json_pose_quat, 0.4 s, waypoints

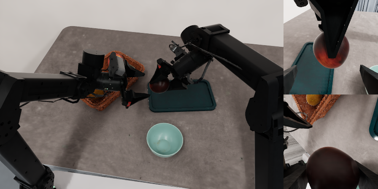R 356 7 168, -18 69 -71, 23 -67 -71, 59. L 346 57 173, 29 -90 -32, -95 -30 -3, 87. Camera -135 -2 722, 62 8 -78, 13 -99 0
{"right": {"position": [0.356, 0.007, 0.168], "rotation": [0.382, -0.913, -0.140, 0.039], "gripper": 0.059}, "left": {"position": [0.346, 0.057, 0.173], "rotation": [0.336, 0.649, -0.487, 0.478], "gripper": 0.087}}

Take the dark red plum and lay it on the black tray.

{"right": {"position": [0.456, -0.084, 0.112], "rotation": [0.185, -0.960, -0.194, -0.084], "gripper": 0.018}, "left": {"position": [0.414, 0.133, 0.152], "rotation": [0.199, 0.631, -0.601, 0.448], "gripper": 0.088}}
